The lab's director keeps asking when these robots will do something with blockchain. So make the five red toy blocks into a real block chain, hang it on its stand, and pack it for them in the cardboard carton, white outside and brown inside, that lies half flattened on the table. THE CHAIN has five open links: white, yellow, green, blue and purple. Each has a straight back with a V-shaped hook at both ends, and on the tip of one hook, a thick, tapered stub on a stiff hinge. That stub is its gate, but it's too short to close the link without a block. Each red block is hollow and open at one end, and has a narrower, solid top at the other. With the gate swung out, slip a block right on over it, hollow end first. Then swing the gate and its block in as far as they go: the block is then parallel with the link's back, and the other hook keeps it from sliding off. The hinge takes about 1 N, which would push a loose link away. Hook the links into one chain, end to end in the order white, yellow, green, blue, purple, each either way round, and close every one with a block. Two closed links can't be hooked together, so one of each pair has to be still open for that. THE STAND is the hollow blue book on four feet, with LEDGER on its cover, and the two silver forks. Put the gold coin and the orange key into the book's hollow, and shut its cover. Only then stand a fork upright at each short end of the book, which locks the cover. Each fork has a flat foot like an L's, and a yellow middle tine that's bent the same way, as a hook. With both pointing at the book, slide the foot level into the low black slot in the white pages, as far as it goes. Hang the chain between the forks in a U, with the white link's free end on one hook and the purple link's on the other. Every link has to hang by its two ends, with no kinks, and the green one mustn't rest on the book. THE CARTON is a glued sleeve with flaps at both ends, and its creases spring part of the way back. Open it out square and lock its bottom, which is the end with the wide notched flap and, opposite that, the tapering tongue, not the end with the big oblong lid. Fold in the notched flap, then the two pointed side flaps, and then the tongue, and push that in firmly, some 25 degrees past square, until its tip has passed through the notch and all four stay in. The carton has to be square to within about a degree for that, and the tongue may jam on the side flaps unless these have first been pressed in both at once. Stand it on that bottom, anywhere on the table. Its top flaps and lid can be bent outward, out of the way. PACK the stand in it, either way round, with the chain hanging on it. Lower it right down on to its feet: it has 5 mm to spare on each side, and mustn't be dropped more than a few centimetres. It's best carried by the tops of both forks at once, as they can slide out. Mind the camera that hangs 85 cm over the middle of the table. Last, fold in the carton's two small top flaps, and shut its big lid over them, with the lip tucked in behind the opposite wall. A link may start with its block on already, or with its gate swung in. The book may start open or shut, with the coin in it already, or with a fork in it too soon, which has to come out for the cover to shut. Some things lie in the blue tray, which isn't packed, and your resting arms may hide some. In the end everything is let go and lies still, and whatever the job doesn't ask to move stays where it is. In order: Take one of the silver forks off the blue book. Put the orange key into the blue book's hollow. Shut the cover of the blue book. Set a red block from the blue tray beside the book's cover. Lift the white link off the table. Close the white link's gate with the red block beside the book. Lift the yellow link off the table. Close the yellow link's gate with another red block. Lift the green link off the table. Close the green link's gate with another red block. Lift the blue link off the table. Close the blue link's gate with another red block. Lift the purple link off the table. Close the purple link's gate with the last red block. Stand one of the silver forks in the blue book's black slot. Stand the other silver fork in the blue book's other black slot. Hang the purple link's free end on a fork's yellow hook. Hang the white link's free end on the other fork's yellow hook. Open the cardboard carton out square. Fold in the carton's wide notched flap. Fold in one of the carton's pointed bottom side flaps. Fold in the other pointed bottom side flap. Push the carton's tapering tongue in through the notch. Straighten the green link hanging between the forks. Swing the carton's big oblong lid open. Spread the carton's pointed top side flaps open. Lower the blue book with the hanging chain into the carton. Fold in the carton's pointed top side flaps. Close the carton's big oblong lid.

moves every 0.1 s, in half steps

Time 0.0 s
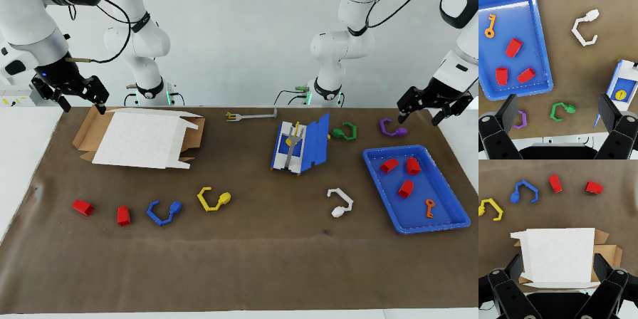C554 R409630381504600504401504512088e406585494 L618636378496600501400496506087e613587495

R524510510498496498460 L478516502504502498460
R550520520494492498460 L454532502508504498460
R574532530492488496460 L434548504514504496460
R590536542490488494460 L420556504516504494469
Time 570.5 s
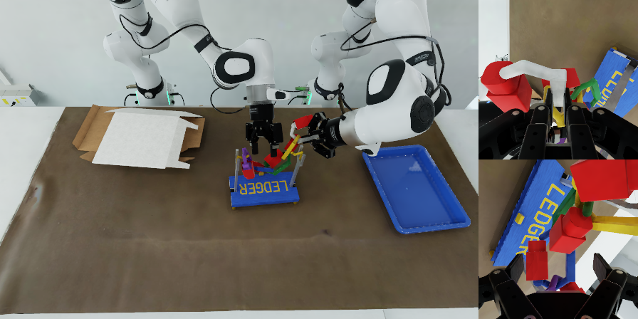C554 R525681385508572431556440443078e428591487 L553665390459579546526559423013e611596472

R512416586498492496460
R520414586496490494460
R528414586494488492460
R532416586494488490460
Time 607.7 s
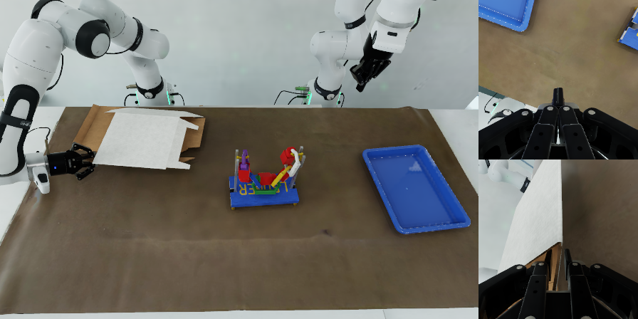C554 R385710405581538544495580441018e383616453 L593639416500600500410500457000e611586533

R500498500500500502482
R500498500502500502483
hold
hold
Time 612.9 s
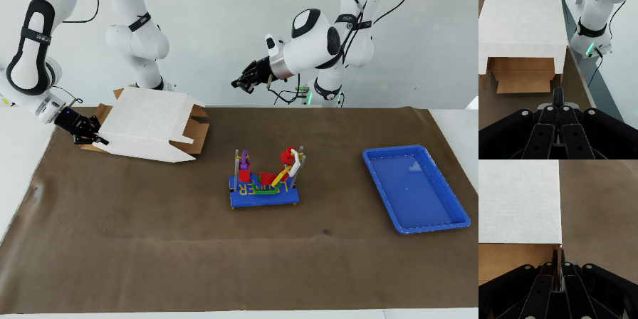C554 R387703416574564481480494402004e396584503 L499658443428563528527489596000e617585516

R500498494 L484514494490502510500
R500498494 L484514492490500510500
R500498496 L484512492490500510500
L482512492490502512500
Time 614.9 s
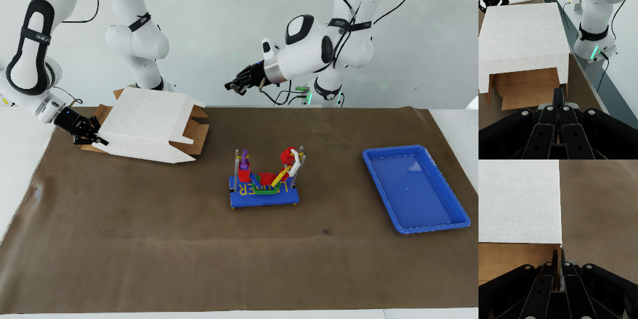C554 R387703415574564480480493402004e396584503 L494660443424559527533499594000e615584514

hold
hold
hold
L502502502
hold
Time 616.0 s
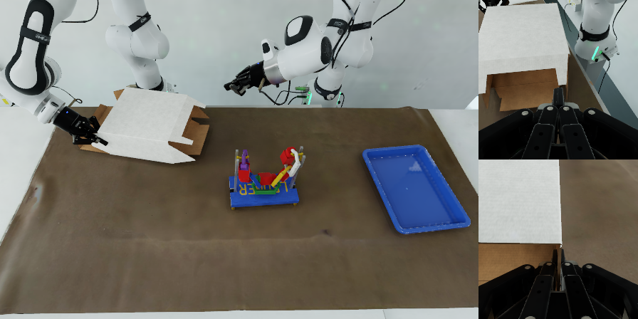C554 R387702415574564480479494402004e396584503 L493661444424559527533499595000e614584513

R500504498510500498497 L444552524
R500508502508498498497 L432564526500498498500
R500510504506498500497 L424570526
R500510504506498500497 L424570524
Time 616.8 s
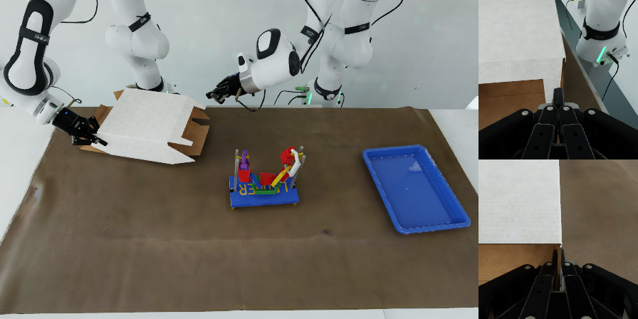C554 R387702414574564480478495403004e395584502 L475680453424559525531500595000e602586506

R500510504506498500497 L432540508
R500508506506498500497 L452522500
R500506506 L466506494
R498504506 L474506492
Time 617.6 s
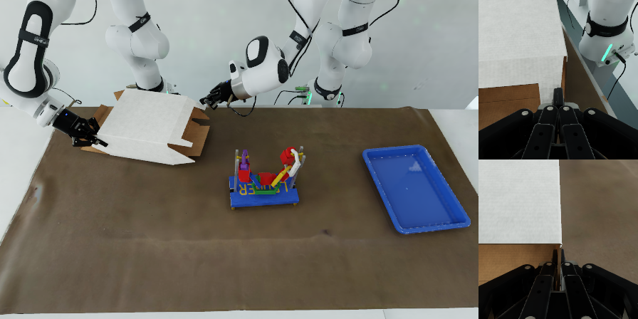C554 R387703414575564481478497402004e395585500 L469689454424560525531500595000e594587502

R500500506 L456556500
R500500506 L446556500
R500500506 L438556502
R500500506 L428550506
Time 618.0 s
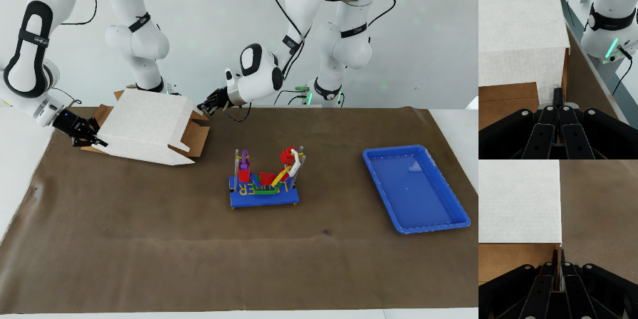C554 R387703414575564482478497402004e395585500 L466697455424560524531500595000e588590499

R500500506 L420542506
R502500506 L416530506
R502500506 L414522506
R502502506 L420512504
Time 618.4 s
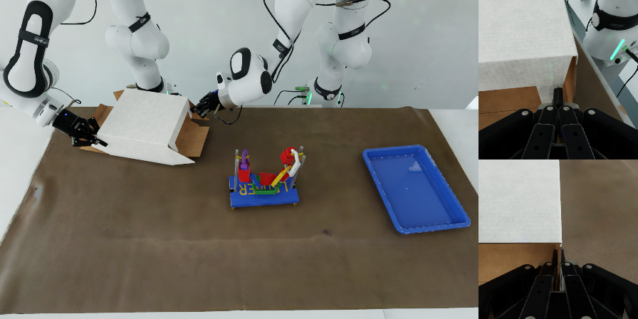C554 R387703414575564482479497402004e395585500 L458702457424560525531501595000e581593496

R502502506 L422504504
R502502504 L430498504
R502502504 L436492502
R502502504 L446490502506498504500
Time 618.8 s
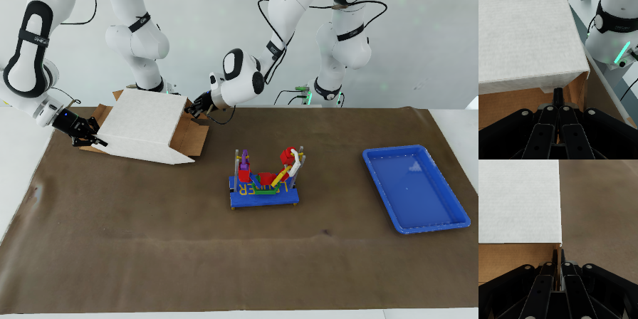C554 R387703414575564483479498402004e395585500 L452703458424561524532502595000e578595495

R502502504 L456488500506496502500
L462488498506496502500
L466486498506496502500
L480474494508496502500
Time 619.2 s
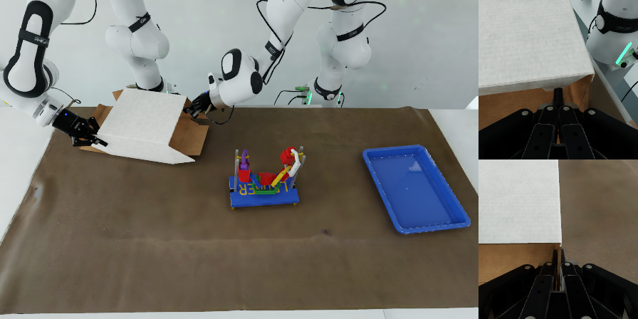C554 R387703414575564483479498402004e395585500 L451703458424561524532502595000e577595494

L496464488508496504500
L518448482508498502500
L538432478506498502500
L560420486506496500500
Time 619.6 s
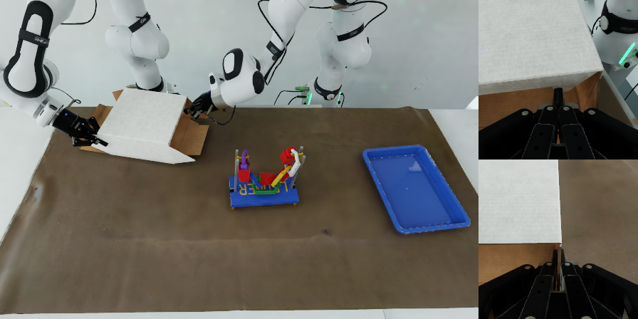C554 R387703414575564483479498402004e395585500 L453701454424561522530503595000e579594495

L578418500506498496500
L588432534504494486500
L592448562502490476500
R496498500 L572464558502492478500
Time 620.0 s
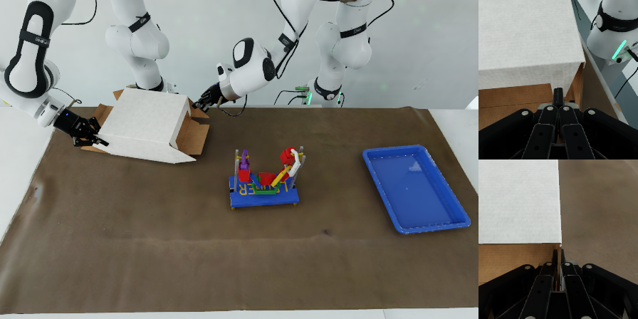C554 R387703415575564483480498402004e395585500 L463693456427565519527501596000e588589501

R496498500 L564480568500488476500
R496498500 L560494570498486472500
R496498500 L548520558496486474500
L534534544498490480500
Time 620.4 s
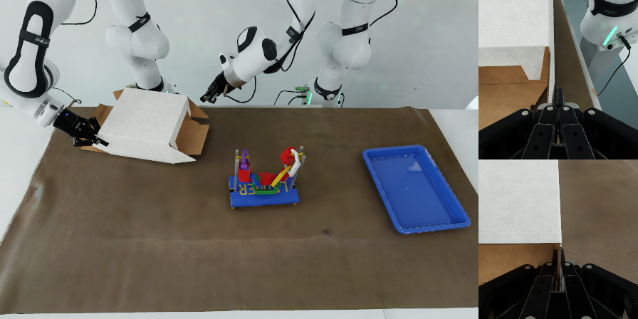C554 R387703415575564483479498402004e395585500 L470695464434574514521501598000e594587506

L522528526500494488500
L512530508500496492500
L500530500
L492534498
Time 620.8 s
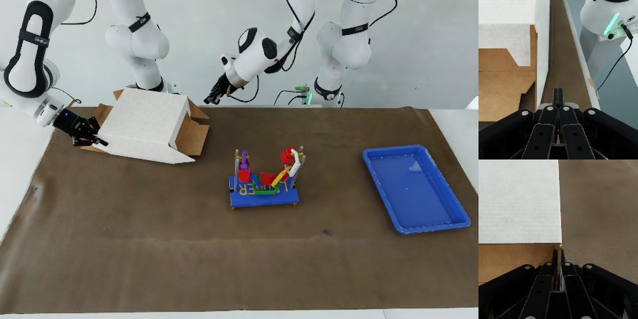C554 R387703415575564483479498402004e395585500 L473699466437577512519501598000e594587507

L486536498
L484528500
L482522500
L478516498
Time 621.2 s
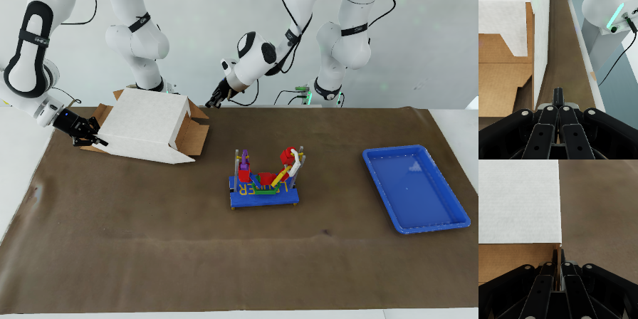C554 R387703415575564483479498402004e395585500 L474704466438578512519500598000e591588506

L476514498
L474514496
L472516496
L472514496
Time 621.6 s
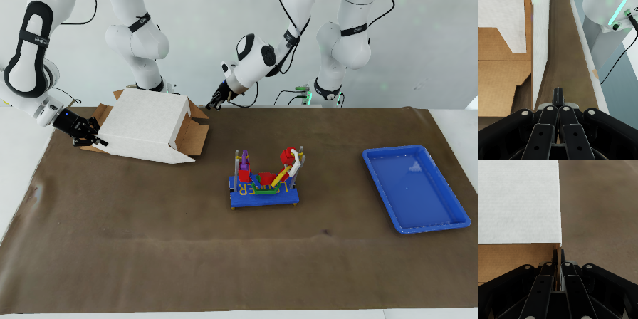C554 R387703415575564483479498402004e395585500 L474707465438578511519500598000e590588505

L472508496
L474502498
L474498498
L476496498
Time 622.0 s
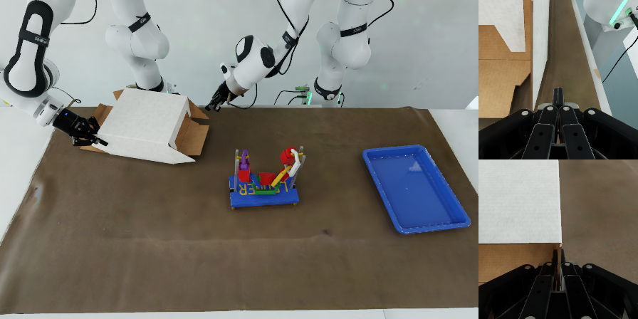C554 R387703415575564483479498402004e395585501 L473708465438578512519500598000e589589504

L476496500
L476498500
L478498500
L478498498
L478498498
L478498498
L478498498
L478498498
L480498498
L486500496
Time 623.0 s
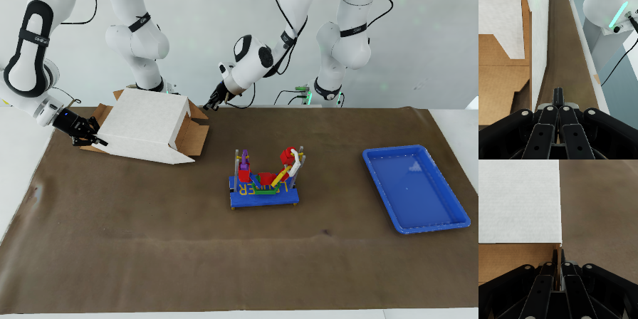C554 R387703415575564483479498402004e395585501 L471707466438577512519500598000e588589504

L492500496
L498500496
L500498496
L500498496
L500498496
L498500488
L496500478
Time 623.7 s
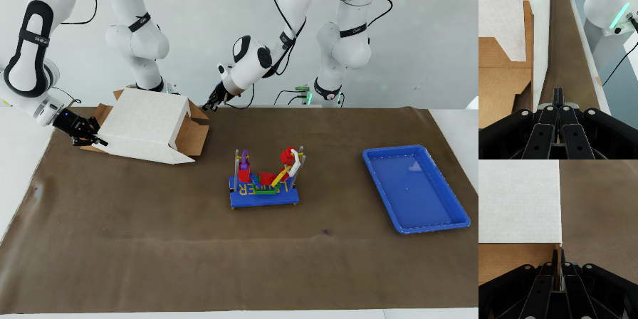C554 R387703415575564483479498402004e395585501 L470708465438577512519500598000e587589503

L490502464
L484504454
L476504448502498500500
L470506444502496500500
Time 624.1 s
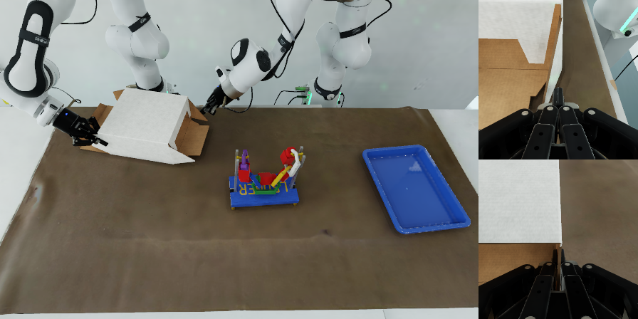C554 R387703415575564483479498402004e395585501 L468708459437577510517501599000e584590501

L460504446502496500500
L452504448502494498500
L446502456502492498500
L442502462504490498500
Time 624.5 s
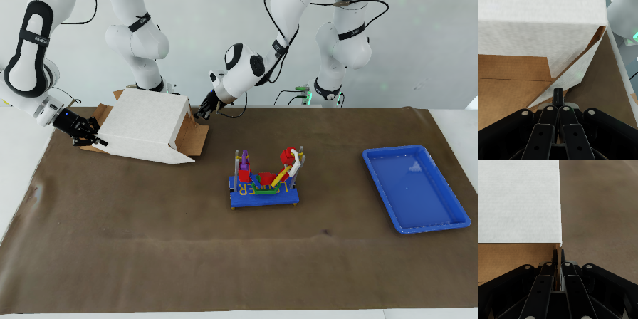C554 R387703415575564483479498402004e395585501 L461708454436576509515501599000e580593497

L444502470502492498500
L446500478502492496500
L452498486502494498500
L456496494502494498500
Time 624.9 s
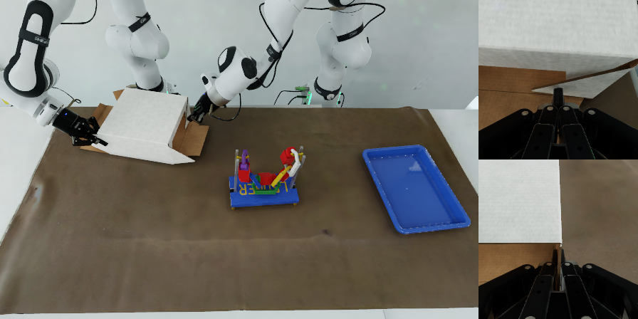C554 R387703415575564482479498402004e395585501 L455709451436576508512500599000e575596495

L468494498
L478494498
L484492500
L488492500
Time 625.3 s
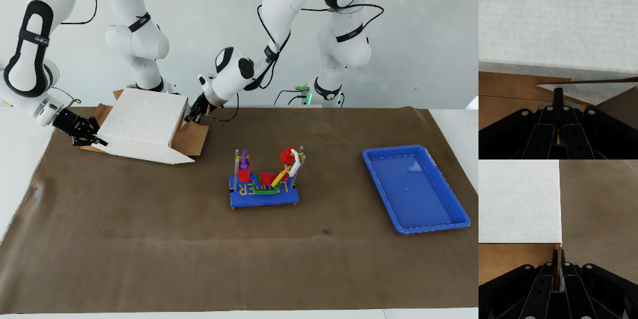C554 R387703415574564482479497402004e395585501 L453709451436576507512500599000e574597494

L502476500
L516460498
L536440490
L558420484
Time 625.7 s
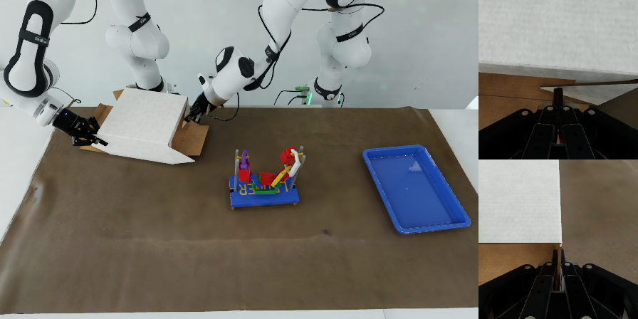C554 R387703415575564482479497402004e395585501 L453707449436576506511502599000e575596495

L574416470
L588424462506498496500
L590442464506498494500
L576458452506494492500
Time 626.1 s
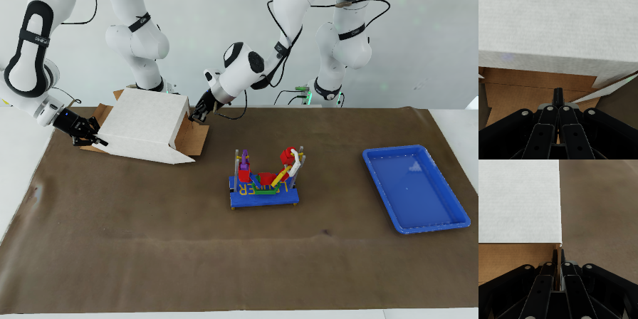C554 R387703415575564483479498402004e395585501 L460698440435576504509503600000e582593496

L562468444508488490500
L548476442508486490500
L530480434508482490500
L512480426508480490500
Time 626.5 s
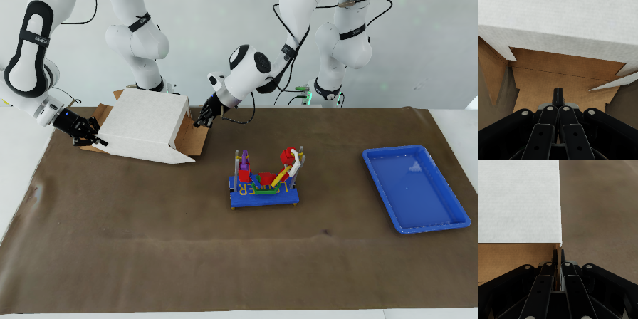C554 R387703415575564483479498402004e395585501 L465695431437578500503502600000e584592495

L500484418508478490500
L488492410508476490500
L482500404508474488500
L478504402508472488500
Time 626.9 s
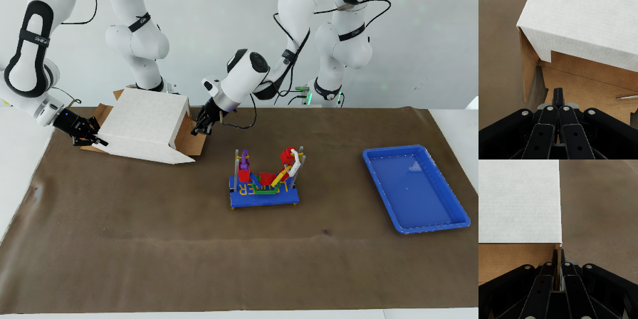C554 R387703415575564483479498402004e395585501 L463692417440580492490502599000e581594492

L484506428508480490500
L482508428506480490500
L482508426506478488500
L482506424506476488500
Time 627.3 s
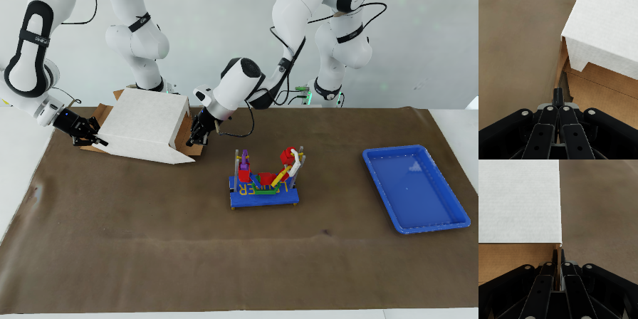C554 R387703415575564483479498402004e395585501 L460693405444582487479501598000e575599487

L482520430506476488500
L482536438506478488500
L488534458506484490500
L494542476504488492500
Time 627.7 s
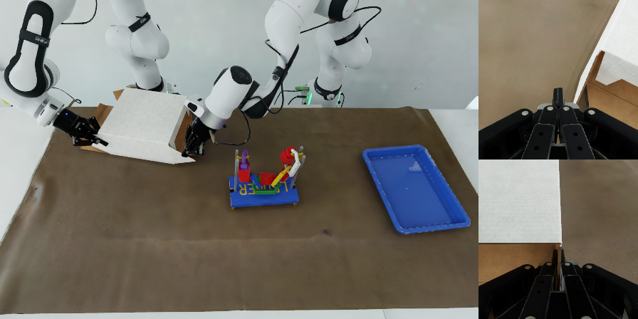C554 R387703415575564483479498402004e395585501 L457697397447583484471500596000e570604483

L500540488504492492500
L504538494502494494500
L506530494502494494500
L506524496500494496500
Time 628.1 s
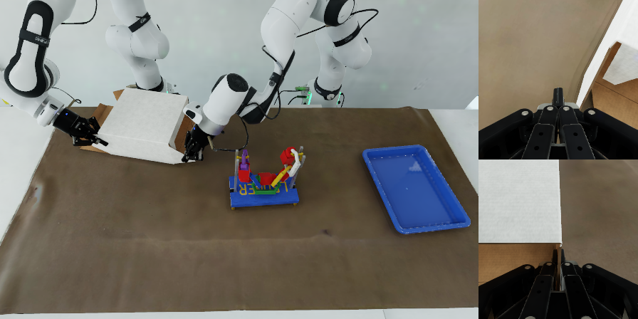C554 R387703415575564483479498402004e395585501 L457704397449584484470500596000e567606482

L504520498500494496500
L504518500500494498500
L504516502502494498500
L504518502502494498500
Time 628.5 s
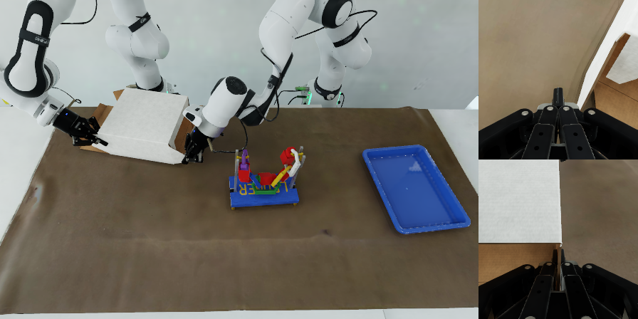C554 R387703415575564483479498402004e395585501 L456707397449585484470501595000e566608481

L506516502502494498500
L506510502502494498500
L506506502
L506500500
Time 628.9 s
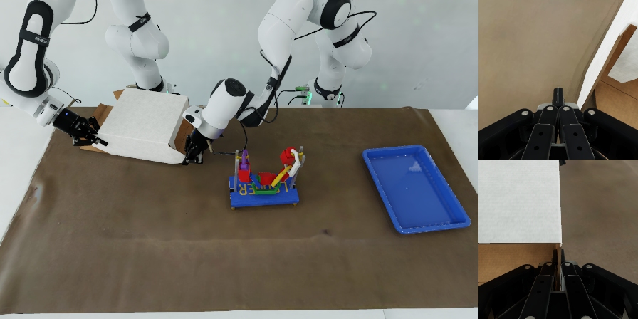C554 R387703415575564483479498402004e395584501 L456709397450585483470501595000e565608481

L506498500
L506498500
L506498500
L506498500
L506498500
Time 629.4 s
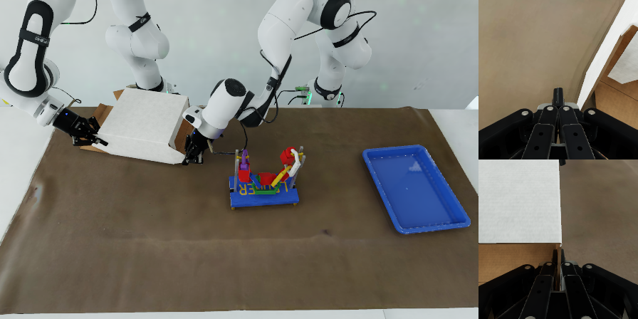C554 R387703415575564483479498402004e395584501 L456709397450585483469500595000e565608481

L506498500
L506498500
L506498500
L506498500
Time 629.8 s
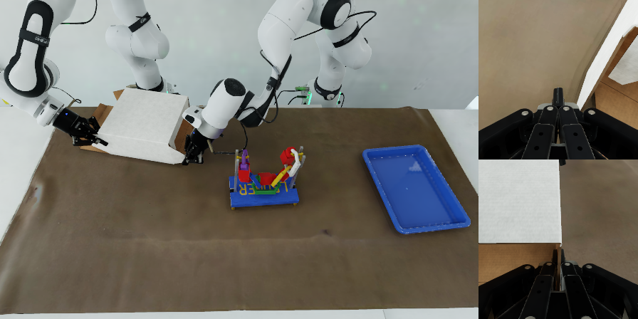C554 R387703415575564483479498402004e395584501 L456709397450585483467500595000e565608481

L506498500
L506498500
L506498502
L506498502
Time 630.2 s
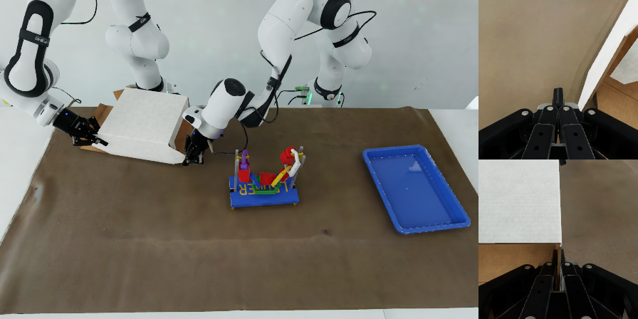C554 R387703415575564483479498402004e395584501 L456709397450585483467500595000e565608481

L504498504
L504498504
L504498504
L504498504
L504498504
L504498504
L504498504
L504498504
L504498504
L504498504
L504498502
hold
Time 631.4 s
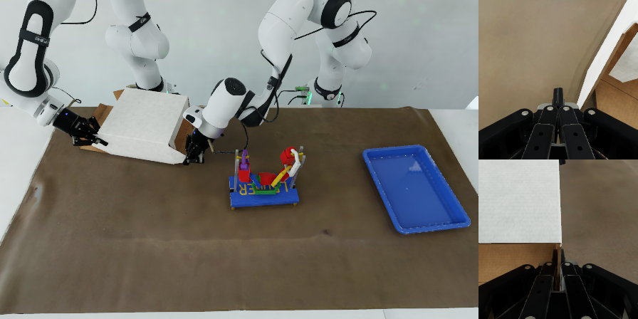C554 R387703415575564483479498402004e395584501 L457708397451585483468500595000e565608481

hold
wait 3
L500500510
L500500520500502502500
L500500536500506504500
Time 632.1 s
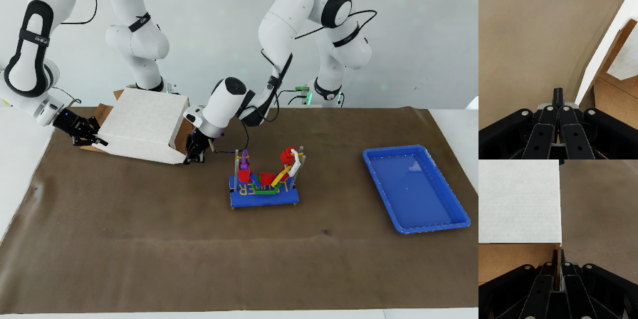C554 R387703415575564483479498402004e395584501 L457709398451585483468500595000e566607482

L498498548500510506500
L494496560498520510500
L490496568498528514500
L484496568498532516500
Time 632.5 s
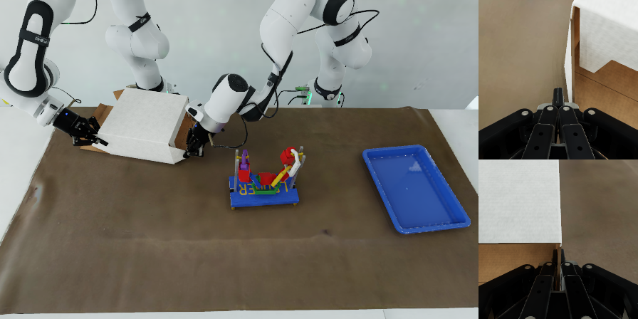C554 R387703415575564483479498402004e395584501 L456709406447584487476500597000e568605483

L478496564498536518500
L468496554498534516500
L458494546498530516500
L452494534500524514500
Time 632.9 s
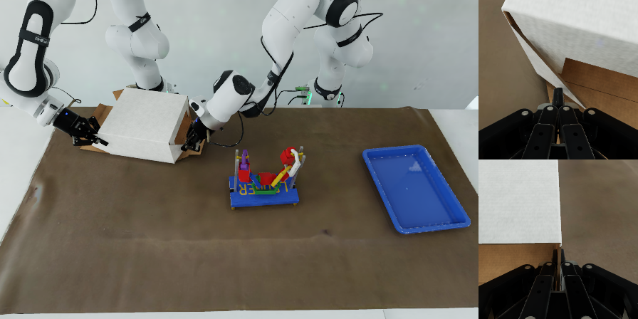C554 R387702415575564483479498402004e395584501 L453709414441580494491501600000e570604481

L448494526500518512500
L446496520502514512500
L442498514504512510500
L448500506504508510500
